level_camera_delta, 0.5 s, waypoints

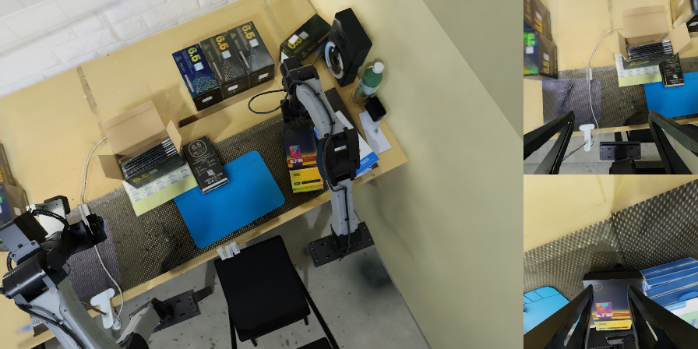R 108 1062 459, 1 100 -7, 99 0 15, 47. L -449 831 77, -16 88 44, 94 0 35, 98. Camera 1139, -1 97 25, 100 1 0

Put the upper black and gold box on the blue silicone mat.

R501535520502499500499
